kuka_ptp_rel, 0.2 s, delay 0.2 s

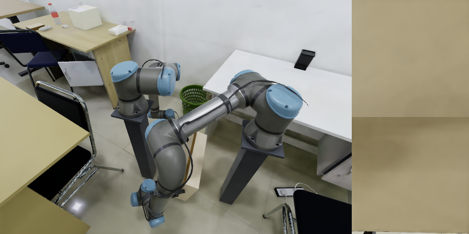R joints 42 -198 -55 -82 97 104, -135 0 189, 53 -75 -40, 7 -44 90, 88. L joints -78 -205 -68 -67 40 246, 300 23 177, -45 -86 -23, -4 27 -96, 88. Camera -532 -86 1314, 66 21 -72, 30 -95 0

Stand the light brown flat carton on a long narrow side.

R: PTP_REL {A1 0.59, A2 -0.70, A3 1.01, A4 -1.05, A5 1.19, A6 0.06}
R: GRIP(87.5)
L: PTP_REL {A1 -1.55, A2 -0.15, A3 -0.07, A4 0.18, A5 -1.08, A6 0.20}
